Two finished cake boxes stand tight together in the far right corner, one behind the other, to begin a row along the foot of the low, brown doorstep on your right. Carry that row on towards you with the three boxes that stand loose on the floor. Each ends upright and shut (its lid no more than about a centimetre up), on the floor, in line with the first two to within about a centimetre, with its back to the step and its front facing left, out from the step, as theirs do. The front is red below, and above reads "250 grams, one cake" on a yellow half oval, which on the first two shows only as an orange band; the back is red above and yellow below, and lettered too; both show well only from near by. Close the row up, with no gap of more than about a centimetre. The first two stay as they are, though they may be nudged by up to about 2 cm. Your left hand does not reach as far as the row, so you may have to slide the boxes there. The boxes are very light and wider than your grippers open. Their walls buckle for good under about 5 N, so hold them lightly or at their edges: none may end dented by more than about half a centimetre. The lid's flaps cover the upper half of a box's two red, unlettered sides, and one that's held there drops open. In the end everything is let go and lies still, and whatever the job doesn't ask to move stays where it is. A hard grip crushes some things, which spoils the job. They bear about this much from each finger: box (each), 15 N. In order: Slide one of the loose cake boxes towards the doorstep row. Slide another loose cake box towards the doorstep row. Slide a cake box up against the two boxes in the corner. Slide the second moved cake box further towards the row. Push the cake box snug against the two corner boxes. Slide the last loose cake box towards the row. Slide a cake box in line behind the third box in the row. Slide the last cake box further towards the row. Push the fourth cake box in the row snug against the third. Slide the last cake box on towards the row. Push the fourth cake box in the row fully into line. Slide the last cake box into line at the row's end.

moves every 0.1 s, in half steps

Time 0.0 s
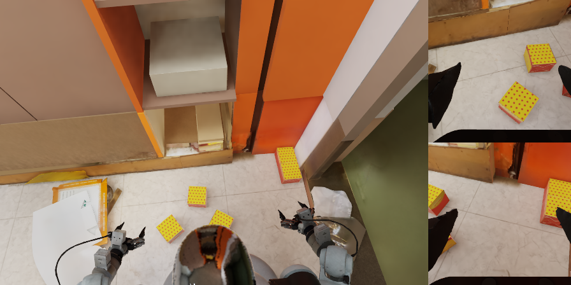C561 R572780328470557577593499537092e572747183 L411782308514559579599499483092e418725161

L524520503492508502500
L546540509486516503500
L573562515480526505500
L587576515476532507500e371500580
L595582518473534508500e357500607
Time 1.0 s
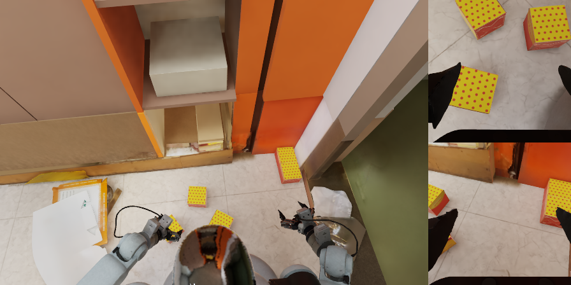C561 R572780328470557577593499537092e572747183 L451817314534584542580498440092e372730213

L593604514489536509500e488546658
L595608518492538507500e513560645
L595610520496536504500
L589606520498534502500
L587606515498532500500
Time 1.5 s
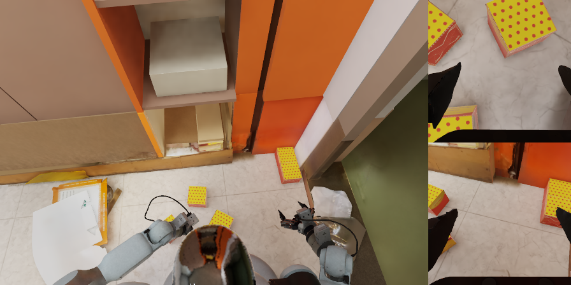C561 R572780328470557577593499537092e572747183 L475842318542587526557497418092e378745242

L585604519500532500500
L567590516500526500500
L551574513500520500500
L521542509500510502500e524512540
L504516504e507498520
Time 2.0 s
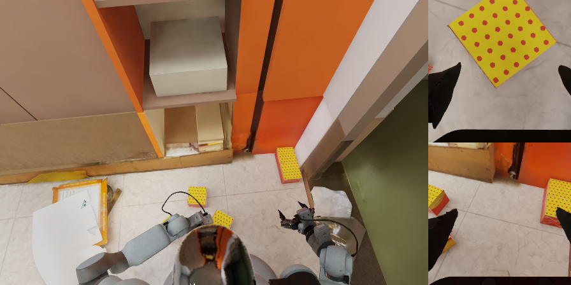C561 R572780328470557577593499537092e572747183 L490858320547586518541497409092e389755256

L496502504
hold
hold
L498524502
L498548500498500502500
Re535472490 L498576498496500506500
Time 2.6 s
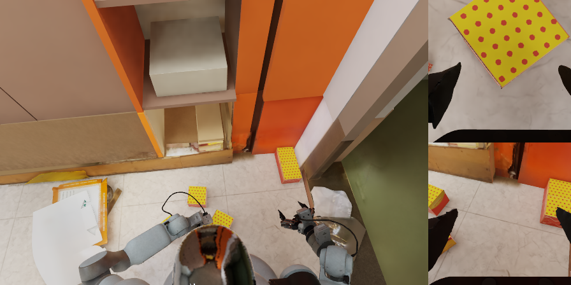C561 R572780329470557577593499537092e573747183 L489864321546587518541497409092e392756258

Re545462487 L502588496496500506500
R498506496 L500586496496500506500
L498580494496500506500
Re541464490 L514556501496500506500
Re553454489 L532536504496500506500
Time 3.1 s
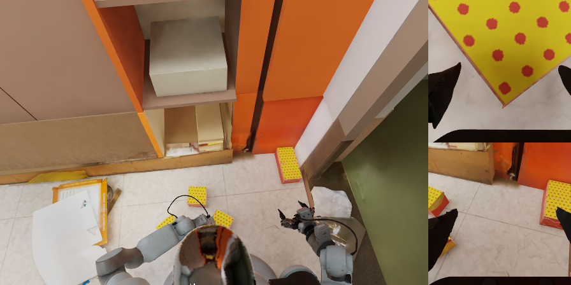C561 R572780329470557577593498537092e579742181 L491882321542589515541496409092e402763261

R500504496 L550514509498498502500
L553502515498494500500
Re536466494 L565500518498490498500
Re544460495 L581498523498488496500
R498504498 L599500526500488496500
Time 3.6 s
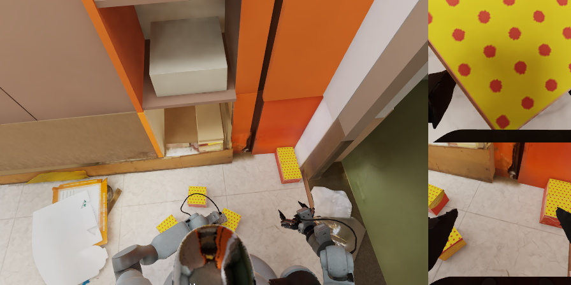C561 R572780328470557576593498537092e586736180 L508882326542589517547495412092e415768265

L606500533500486498500
R500502502498502500500 L600500534502486496500
R498504500496504500500e536470500 L588500533502488496500
R492506500494504498500e538472502 L563506526502490498500
R488510499492504498500 L555504523504490496500
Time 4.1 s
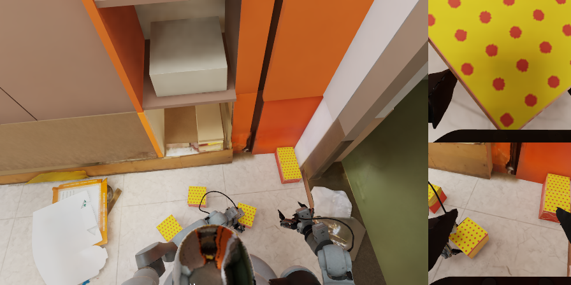C561 R572782328473560575594499534092e591733181 L530882334542587524556496417092e434773268

R486514501488508497500 L539502518504492496500
R482518505486510497500e533504524 L525502510e517494519
R471524508480514497500e607466555 L512500507e503490522
R466536504472518494500 L504500506
R460548498464520492500 L494496496
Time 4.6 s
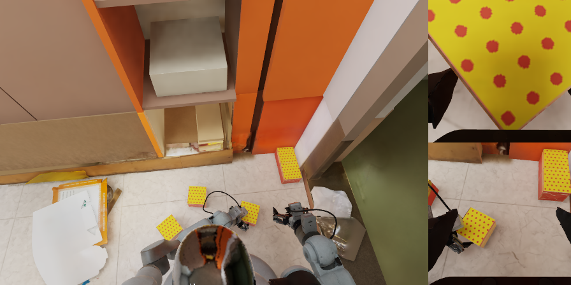C561 R568788330485572568598501520092e608730195 L534883336543587526558496419092e436772270

R458558491458522493500e652470698 L485492489500500498500
R458564493454524493500e607518713 L481464487
R462568494452526493500e555558710 L483438485500500496500e436488498
R466572496452530495500e510582689 L498406494502500492500e432482502
R466570500454530497500e476590661 L502394496502502492500
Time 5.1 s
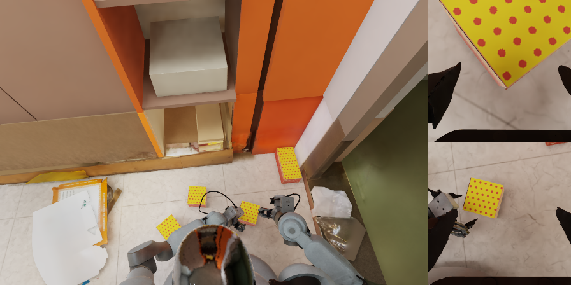C561 R558802329498592540600504496092e624739235 L529871333544586526558495419092e423769269

R465570508464530502500 L478396493502508494500
R465576508468532506500 L448400493502512496500
R462588500469536508500e478522595 L402440492500520502500e390436525
R470592502474538504500e479514581 L384470489498526506500e394422534
R466602496480538505500 L366494488499528510500
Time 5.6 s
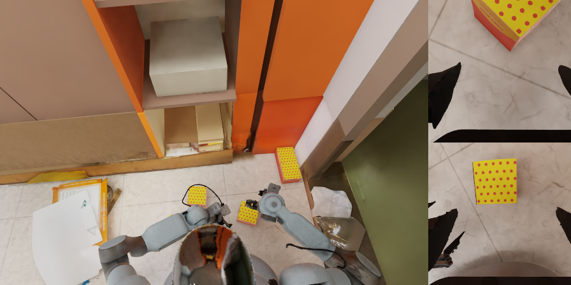C561 R546821333498598519593509464092e614752258 L507856330547587518545495411092e401757272

R462608494484542505500 L369496484499526510500
R461614488490542503500e447546507 L369498484499526510500
R463616488496542502500e450540503 L369498486499528510500
R467616486496542498500 L365500486499526510500
R461616484496542498500 L365502486499526510500
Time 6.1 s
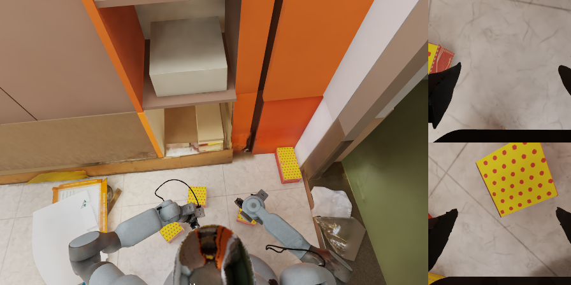C561 R533846336500598520573513433092e598765259 L474856326543590507522497403092e383740272

R469604478496536498500 L363506486499526510500
R480588475494530498500 L363508488501526510500
R499552476494516498500 L361510487501524510500
R509526477492506498500 L361510485501524512500
R515512479494502498500 L361510487501524512500e476478470
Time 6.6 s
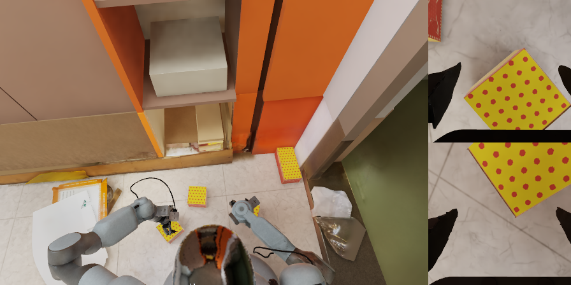C561 R527858336503598520562514422092e588771258 L439857322535594498498499400092e374728268

R515510479494502498500e517490509 L363510488501524510500e480486467
R515510481494502498500e519490511 L384508489502518508500
R517508485 L404508492502516506500
R509506487 L452504497502508502500
R505504488 L480502501
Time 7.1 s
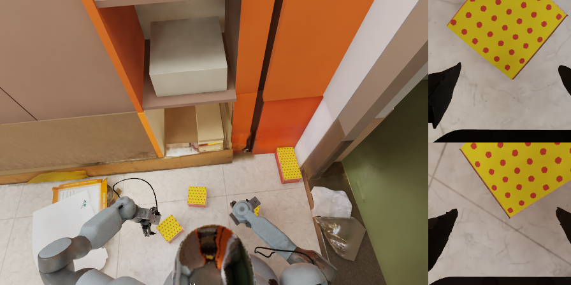C561 R528859334504598518561512422092e589770259 L417859320530595495484500401092e371725264

R504504492
R502502496
hold
hold
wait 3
R502526500500502496500 L502524498
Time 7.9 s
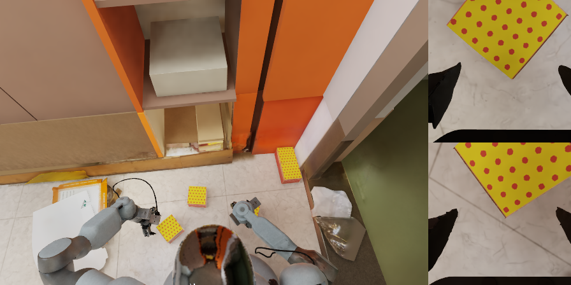C561 R529860334505598518561511421092e589770259 L417860320530595496485500401092e371726264

R502552500500502492500 L502550498
R500580496501504488500 L502578494
R502592498501504486500 L496592494
R506590496499504486500 L496588494
R512578501499504486500 L498578494
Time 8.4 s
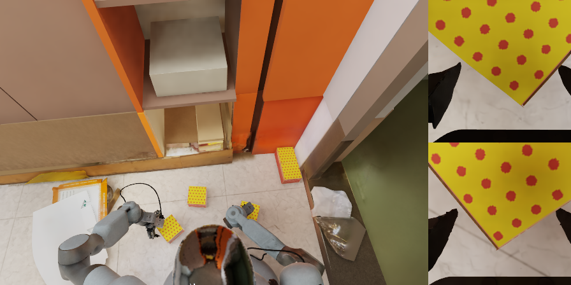C561 R530879334516597518559505419092e580774261 L419878320531595496484501401092e379736269

R529546512499502488500 L516548495e528540502
R543520517501500488500 L534524494e516528495
R563504522502494492500 L558506502500502500500
R571502518500490496500 L574500507500506498500
R595500524500486496500 L596498508500512498500
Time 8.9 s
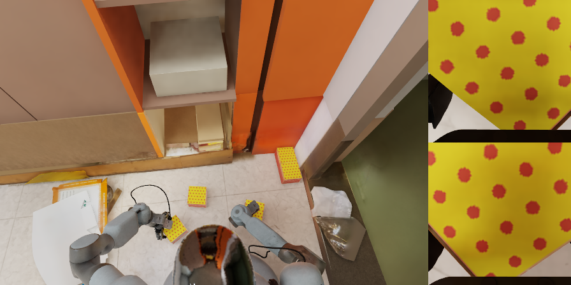C561 R544883338522596519563501422092e583772264 L430883319530595495482500402092e385743271

R604498530502484498500 L606498509500514498500
R618498537502482498500e559476486 L624498510500516496500
R624498540502482496500e553476487 L626498508500518498500
R620500543500484496500 L628498506500518498500e557538526
R621500548500482496500 L628498504500518498500e563540524
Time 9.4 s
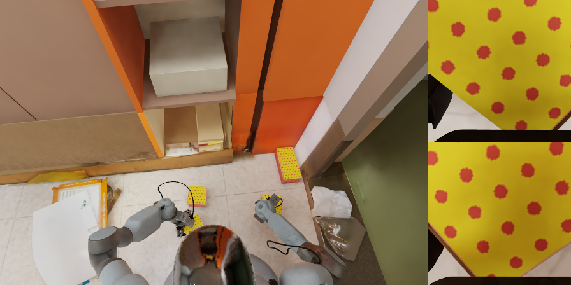C561 R572883347520595523575500434092e596766263 L460883321529595491468501405092e396749279

R607498553502484498500 L628498502500514498500
R595498550502486498500 L626500502500516500500
R574500541500490498500e509490513 L624500500500518500500
R562500536500492496500e501496510 L622500500502516498500
R546500531502496498500 L618500499504516498500e579528517
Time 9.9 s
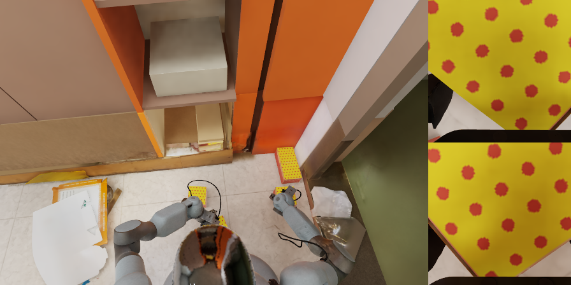C561 R592883358519595526582499442092e602761267 L492883321529595488455502411092e415756286

R536500528502496498500 L618502497506516496500e579528511
R531500522 L625500492509516491500
R521500515 L623502494513516489500
R510500507 L607504491515514487500
L597502488515514485500
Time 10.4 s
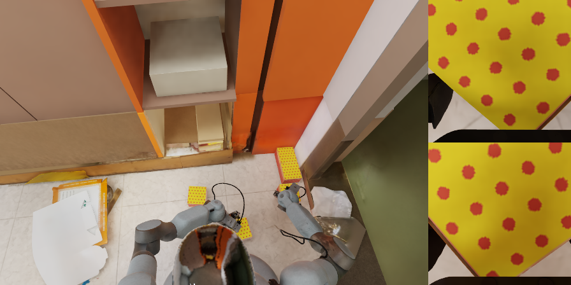C561 R597883362520594527582499443092e602760270 L522882321537593494444517419092e431761287

L573504488513512487500
L563502490511510487500e525518482
L543502493507506490500e519514483
L530500494504502494500
L516498501
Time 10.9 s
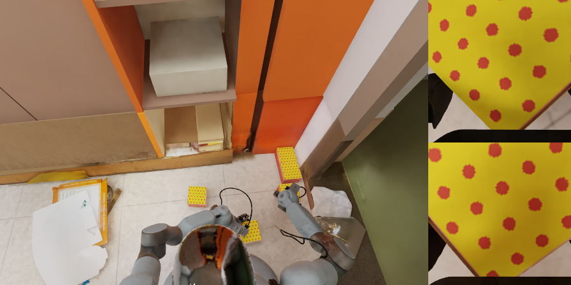C561 R597883362520594527582499443092e602760270 L533883320544590498441527424092e436764285

L508500498
hold
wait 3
R510502507502496498500 L492498504
R519502513 L483494509498500500500
R531500516502496496500 L477470513496500504500
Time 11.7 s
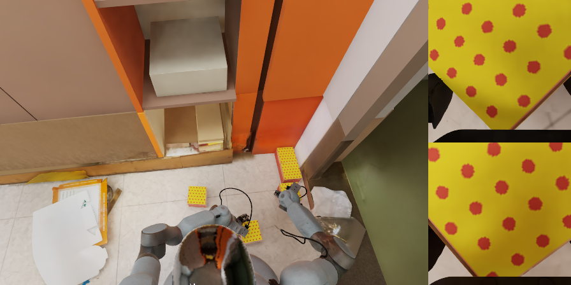C561 R599883364520594529584499445092e602760271 L532882319543590497440526424092e435763285

R537500520502496494500 L475446518494500506500
R533500518502496494500 L489416517492500505500
R527500518 L495404512490500507500
R519502513 L487398519490500507500
R517500509502500498500 L470398528492498507500
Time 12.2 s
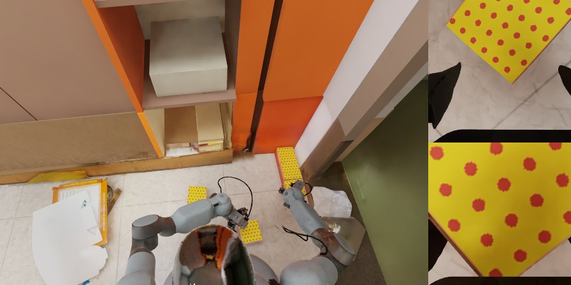C561 R606883369522592531585497447092e602758273 L527862322536592489439514422092e427757292

R508502502 L431436554498494508500e453472513
L408472568502494506500e450480503
R493498490 L389496571502492508500
R485494481 L387496575504490508500
R481470479 L389496577504490506500
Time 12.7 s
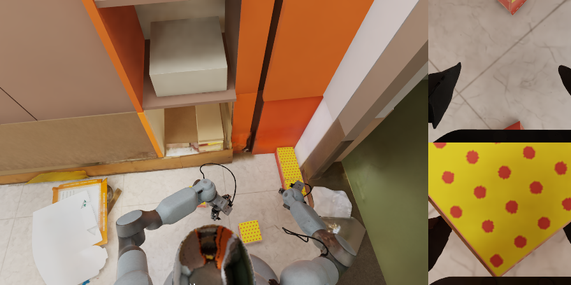C561 R606881367523592531585497447092e604758271 L504856338531595491443511419092e416751294

R481446479 L389500575502490508500
R485418491500500504500 L387502577502490508500
R482406493e538478462 L389502577504490508500
R471400484498500506500e533480458 L383506577504490508500
R450404469498504508500 L385508575502490508500
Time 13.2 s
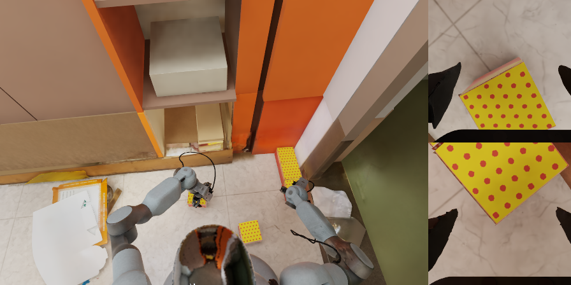C561 R602861362521593528584498446092e612753263 L477858356526597495448510415092e411745295

R417440447493508510500 L383508575502490508500e500492508
R394476429491512511500 L383508575502490508500e507492510
R381498417489512513500 L406508562502490506500
R383500413489512511500 L423506551502492506500
R387500417489514511500e462540462 L458502529502496504500
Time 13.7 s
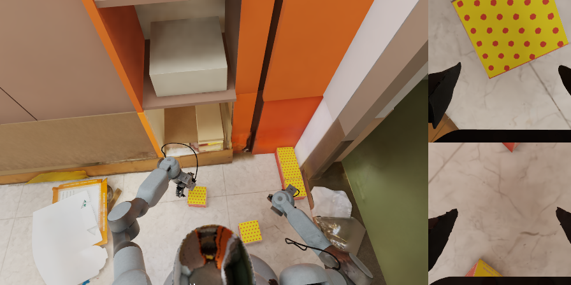C561 R579856344517597519577499437092e610757255 L454860370520598498453508412092e412743298

R383502415489514513500e456540459 L483498513
R385504415491514513500 L502498504
R387504415491514513500 L502498504
R387506413489514513500 L502498504
R387508413489512513500
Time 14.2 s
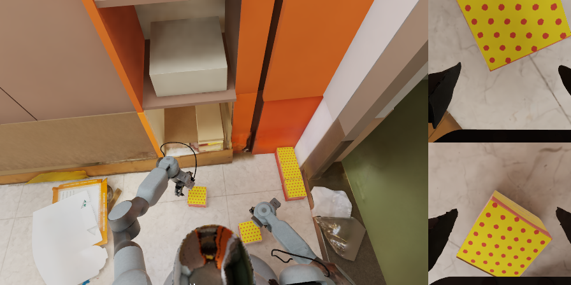C561 R552857324508599509568501427092e600765247 L453860371520598498453508412092e413743299

R389510413491512513500
R389510411491514513500
R407508422491512511500
R422506437493508512500
R460502465496504506500
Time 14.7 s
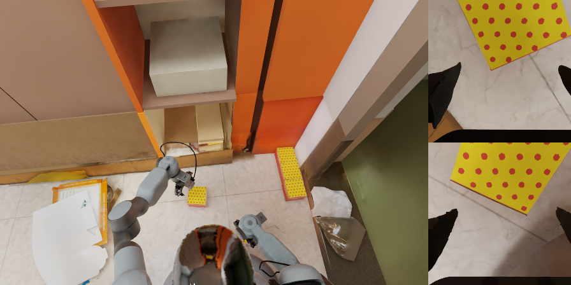C561 R530860306499600502561502421092e591770239 L453860371520598498453508412092e413743299

R485500485e500500500
R498498498e506498506
R498498498
hold
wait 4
R500524500498500496500 L500526500502498498500
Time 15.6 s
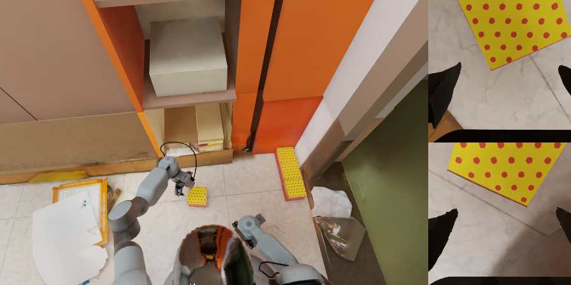C561 R529859305499600502561502421092e591770239 L453860371520598498453508412092e413743299

R502550500498500492500 L500552498
R504578500497500486500 L497582490502500500500
R506590498497500484500 L495598490504500500500
R504586500497500484500 L493594486504498502500
R508578500497500484500 L489584481502496502500
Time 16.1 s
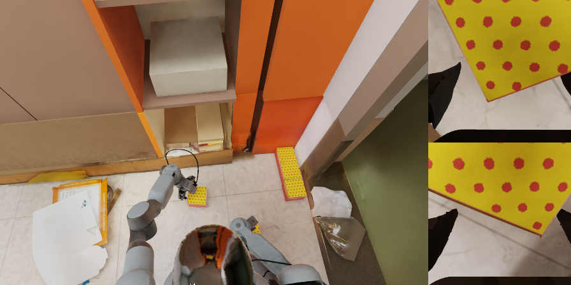C561 R529878306510599500561494421092e582774244 L456879372523597504453515413092e426749299

R517552517497498484500 L500550468502494502500
R528530530497498484500 L505522452502490502500e430524458
R546512537501498490500 L516506437496482496500
R554504531504498498500e535488518 L538498432491474491500
R578502531508496500500e560478502 L547496427487468489500
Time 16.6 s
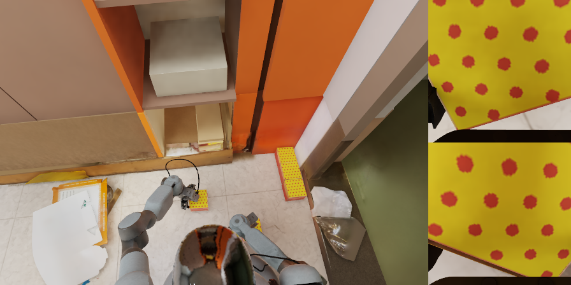C561 R538883312518598501561490422092e581774250 L459883359523597505470512405092e418755290

R592498538510492501500 L539498424485466487500
R602498536512488503500 L541500422485464487500
R616500533514484501500 L545500425485462487500
R624500534514482497500 L553500427489462485500
R622500534512482493500e555466479 L556500433493462486500
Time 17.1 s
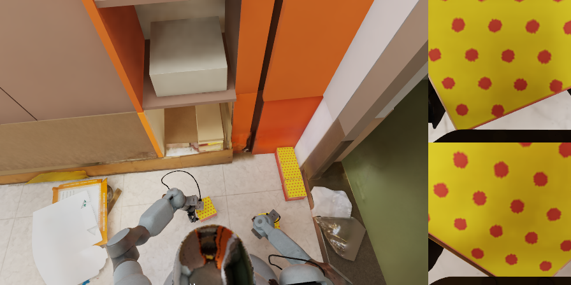C561 R565883322516598515572499430092e599765248 L470883342532595504505502400092e410761275

R616500535510482493500e543470483 L560498436495460486500
R612502533510484493500 L566498438497460486500
R606502533508486493500 L570498442499460486500
R590502530504488494500 L571498446499460486500e522540407
R573500527502490494500 L575496453497460488500e537540412
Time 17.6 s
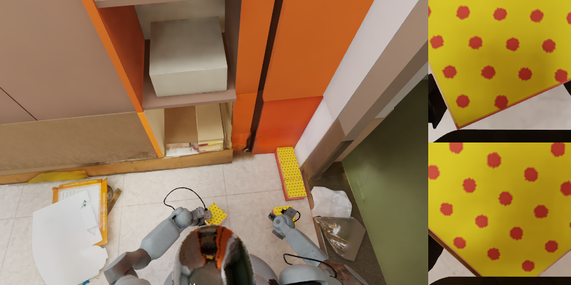C561 R588883330518595524580500440092e608759247 L485884330538591516541499409092e411769256

R564498528502492496500 L583496459495458490500
R551500525502494498500 L586494467491460491500
R547500523e504498502 L582498469487460491500
R535500518e498502500 L581498479484460493500
R525500514502500498500 L579500481480460495500
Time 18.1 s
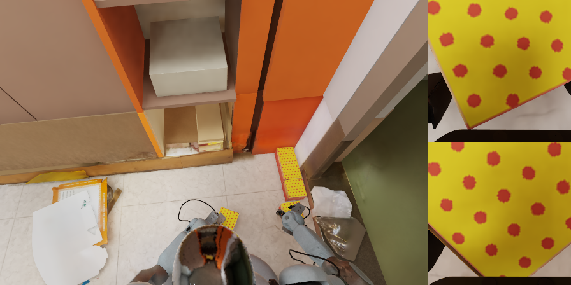C561 R598883336518595526582500443092e611757248 L507882324538590521571487431092e427777244

R512502503 L583500489482462501500
R506500502 L572506494481462511500e518486603
L576508495481462511500e562498568
L586504499484464507500e594508532
L572504506488468497500
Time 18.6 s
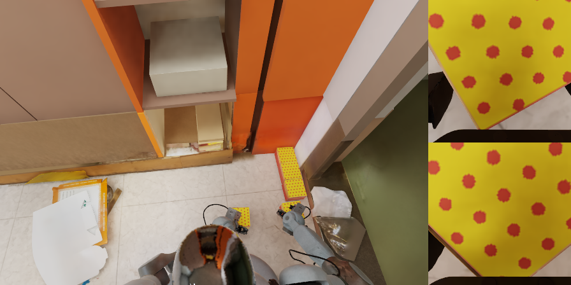C561 R599883336518595526583500444092e611757248 L527882325528594520590481460092e438777257

L553506511491470491500
L530510506494476494500
L526506502496484496500e513496517
L512504497498492498500e497494520
hold
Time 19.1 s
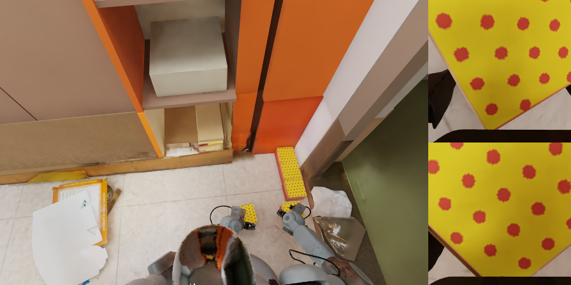C561 R599883336519595526583499444092e611757249 L535882328530593521594476475092e446777259

L494504498
L496504496
L498504496
L498502498
hold
hold
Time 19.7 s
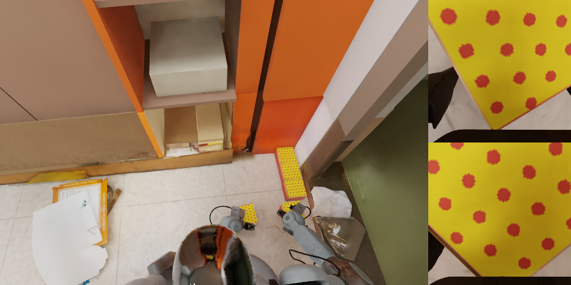C561 R599883336519595526583499444092e611757249 L534883327529593521594476475092e445777259

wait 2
R510500507 L493496490
R521502513500502500500 L487494481
R533500520 L487466477
R537500522500504500500 L491436479502500498500e446498495
R535500520 L501404490506498496500e440494500
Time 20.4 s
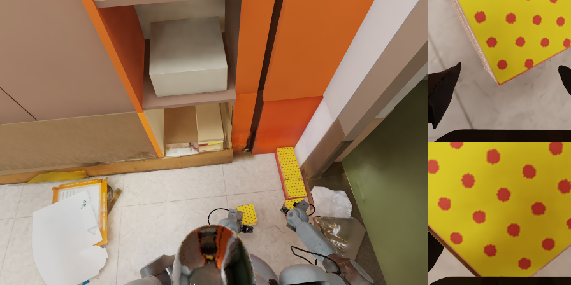C561 R604883340519595526582500443092e611756251 L531877323529593521594476476092e439777256

R531500516 L500392496508500498500
R523500511 L482390497510510499500
R517500509 L450396495512520501500
R508500504 L404430498516528505500e366454522
L392452501518536503500e349432537
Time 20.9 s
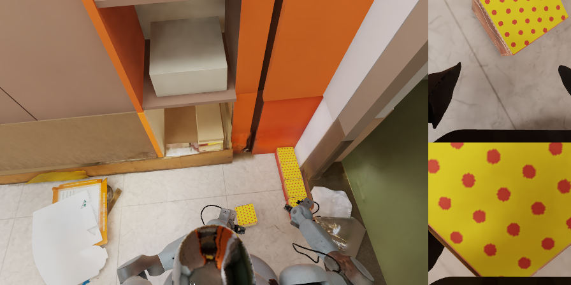C561 R610883343519595526582499442092e612755253 L516854321530592526590482460092e415770256

R493498492 L378468502518540505500
R485494481 L380470499518540503500
R481466477 L384470497518540501500
R481438477 L380472497518538503500e383382513
R485410491e531468460 L380472497516538501500e397380506
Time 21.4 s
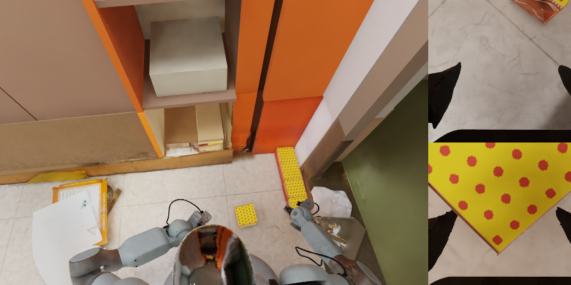C561 R608875339520595526581499442092e615752249 L485848321538588529570493429092e383746260

R484400495e531466460 L380472497516540499500
R456404497500512506500 L396480498514532501500
R432410498498522508500 L416486497512526501500
R393448505497530512500 L460492498506514498500
R377482506497538512500 L480500501
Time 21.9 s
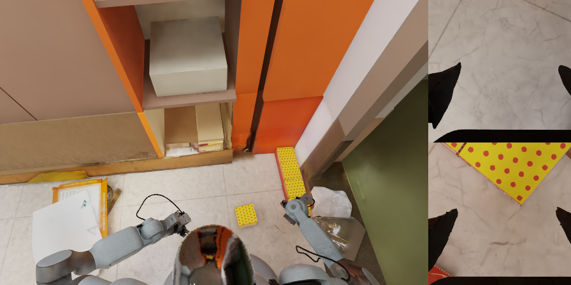C561 R595856337520596519569500428092e613753245 L464844320545585528553500415092e369728256

R367498508497542516500e407584516 L504498500
R369498508497542516500e405576520 L504498500
R375498508497544516500 L504498500
R377500508499544514500
R379504507499542514500
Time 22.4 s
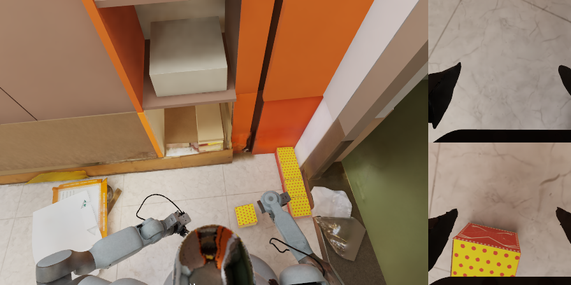C561 R564856339514598511535505407092e591770250 L464844320545585528553500415092e369728256

R375508504499542516500
R377508504501542514500
R380510503501542514500
R378512500501542516500e427518516
R378512502503542514500e429514514
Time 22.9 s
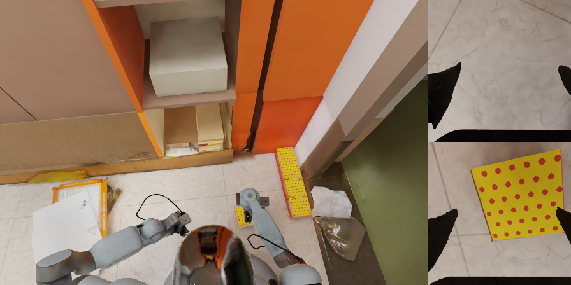C561 R534858341506599509496509401092e570777253 L464844320545585528552500415092e369728256

R400510504503534510500 Le499494510
R412508499501526510500 Le499494512
R456504499502514504500
R484502499
hold
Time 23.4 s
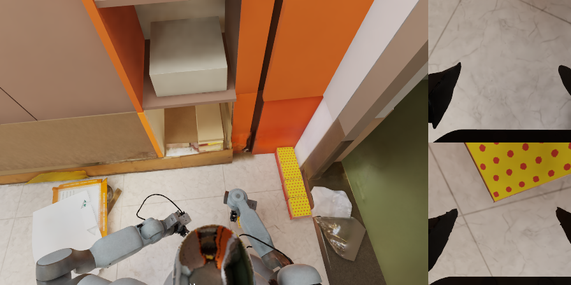C561 R521860341502599511480511403092e560779254 L465844320545585528552500415092e369727257

hold
hold
hold
hold
R500524498496502498500
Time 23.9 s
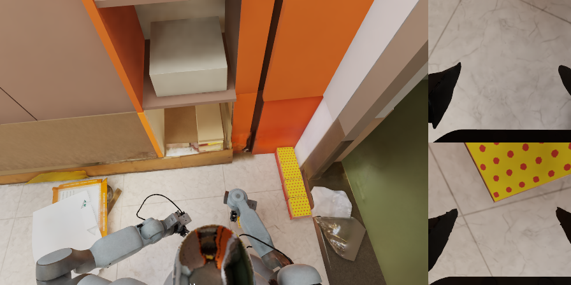C561 R521860341503599510480511403092e559779255 L465844320545585528552500415092e369727257

R500550498492502496500
R502576496486502493500
R502588496485502491500
R506586492485500491500
R507576488484500493500
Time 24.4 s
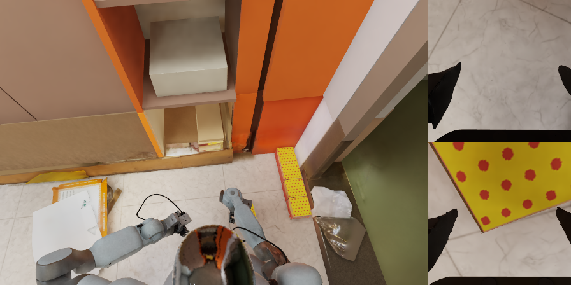C561 R522878341509600500479502402092e553778262 L465844320545585528552500415092e369727257

R523548479487500491500
R534524472487498491500
R535508460494488494500e543502487
R535502454504478494500e561506458
R540500438506468492500
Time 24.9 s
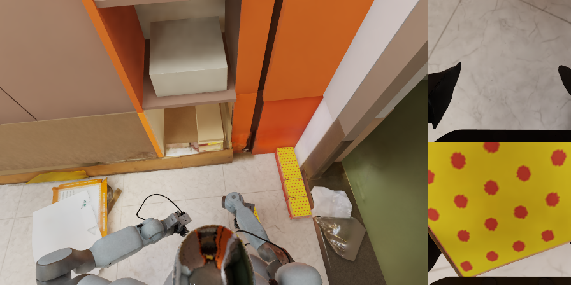C561 R530883332516599497489499401092e559778260 L465844320545585528552500415092e369727257

R540500430506464492500
R552498431504462492500
R560498432500462494500
R568496438496462498500
R572496442492460500500
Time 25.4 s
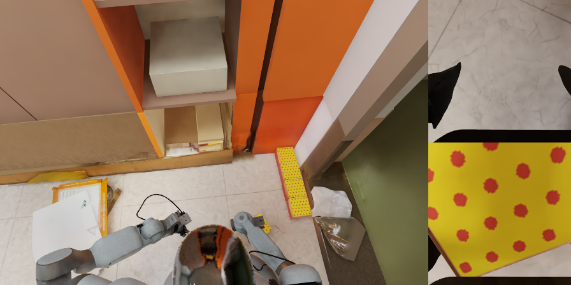C561 R545884316521598504523499403092e578775245 L465844320545585528552500415092e369727257

R577496449490460501500
R579498455488462503500
R586498463492462504500
R588498467498462504500
R592498472502462506500
